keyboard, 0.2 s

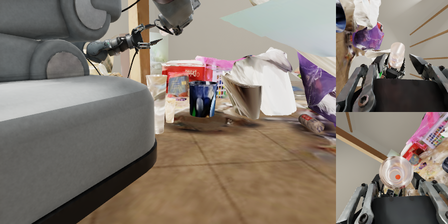R 15 -129 1032, -5 1 100, 57 82 2, 63. L -44 -100 1061, 96 -29 6, -30 -93 22, 66. Camera 323, 0 25 97, 100 0 0

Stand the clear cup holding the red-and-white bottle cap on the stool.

R> x2 L> d12 r4 x6
